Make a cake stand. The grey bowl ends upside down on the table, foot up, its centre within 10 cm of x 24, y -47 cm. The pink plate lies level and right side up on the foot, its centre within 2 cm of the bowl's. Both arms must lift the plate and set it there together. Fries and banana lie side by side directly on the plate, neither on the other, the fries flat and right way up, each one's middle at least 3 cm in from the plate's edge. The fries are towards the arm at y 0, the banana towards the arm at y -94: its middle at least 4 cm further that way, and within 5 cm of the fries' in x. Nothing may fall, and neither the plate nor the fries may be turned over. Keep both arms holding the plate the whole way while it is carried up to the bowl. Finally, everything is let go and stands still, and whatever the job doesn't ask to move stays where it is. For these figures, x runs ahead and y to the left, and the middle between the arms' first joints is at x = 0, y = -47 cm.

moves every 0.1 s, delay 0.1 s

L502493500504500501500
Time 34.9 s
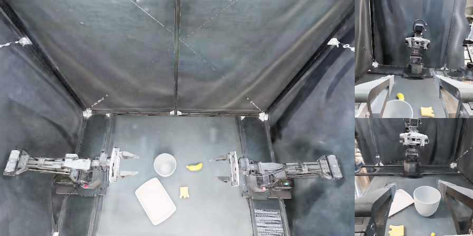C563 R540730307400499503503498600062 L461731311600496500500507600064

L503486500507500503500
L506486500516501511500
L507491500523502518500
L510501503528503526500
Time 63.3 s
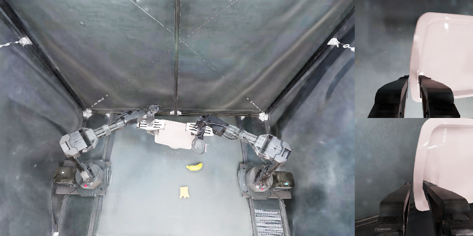C563 R529776367479598503403479514013 L477776367521598495403521512013

R497512510 L501510509
R496510504 L500509504
R495508499 L499505502
R496506497 L499503500
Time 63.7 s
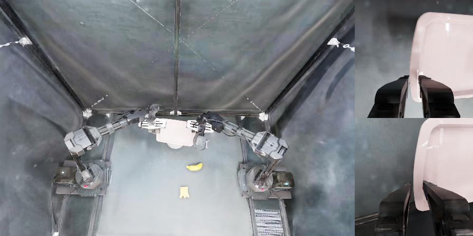C563 R530779370479598503403479512013 L477780369521598496403522511013

R496504496
R496504496
R496503496
R496504495
R496504496
R496504496
R496503496
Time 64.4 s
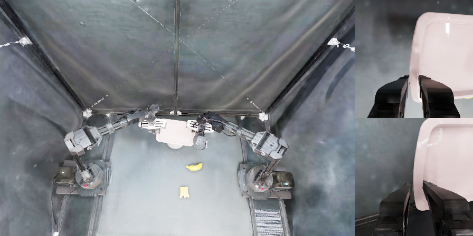C563 R530780370479598503403478513013 L477780369521598496403522510013

R497503496
R496502496
R497503496
R496502496
R497503496
R497503496
R496503496
R497502497
R496502496
R496503496
R496502496
R496502496499499500514 L499500500500500500514
R497503496499499500513 L499500500500501500513
R497502497499500500510 L499499500501501499509
R499499498 L500496500
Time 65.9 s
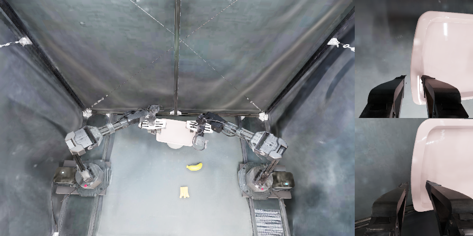C563 R528780370478597502403477513025 L477781369521598495403521511024

L500494501
L500494500
L500496500
R501493502 L500492501
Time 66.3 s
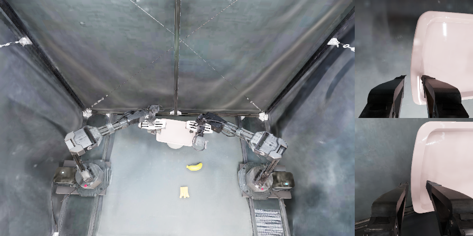C563 R529781369478598502403478513025 L477781369521598496403522511024

R501488502501500501500 L500486502
R503477499 L496478501500500499509
R506467496502501500500 L494470502501500499509
R503461483503503500508 L484464498501499499516
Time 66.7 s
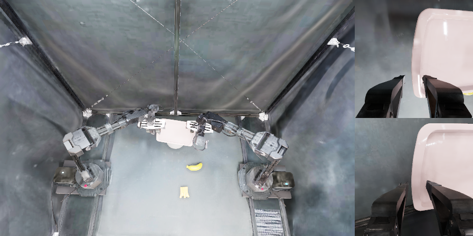C563 R530776368479598502403479513025 L475776368521598495403521512032

R498460470505503500508 L475462494502498498512
R492468451505499500508 L461467487502497498517
R489475439505496500500 L450476480501497500512
R490488432504493498506 L446486477500497501515
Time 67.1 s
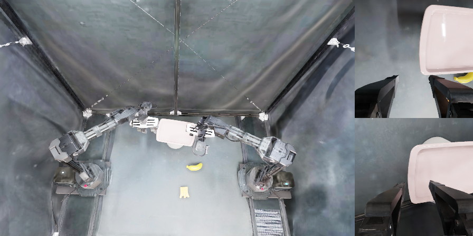C563 R527765354480598507403479513036 L464763363523597497403523511053

R491495429504491497500 L447493475499497501510
R490501429504490497505 L460500481499497501505
R489505430504490497500 L471504487498497502500
R489508431504490497506 L485505494498498502500
